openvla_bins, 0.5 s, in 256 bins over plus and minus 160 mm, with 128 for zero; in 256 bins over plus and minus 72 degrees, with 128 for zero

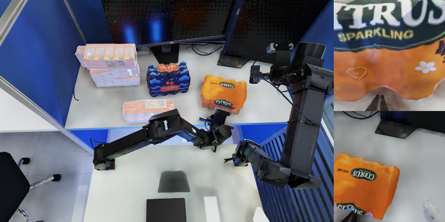R 364 -140 665, -2 -28 96, 100 -2 1, 87. L 261 6 920, 26 -72 64, 96 28 -7, 0. Camera 828, 1 -47 -88

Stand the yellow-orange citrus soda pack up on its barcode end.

128 128 128 128 128 128 255 134 93 107 131 127 129 0
